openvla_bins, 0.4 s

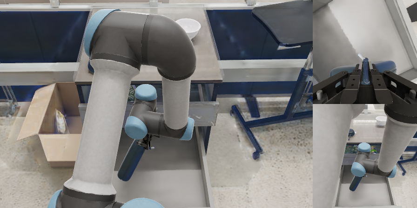R -38 168 1302, 0 72 69, -45 62 -65, 9. Camera 829, 0 -72 -69

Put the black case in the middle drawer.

159 152 130 128 127 129 1
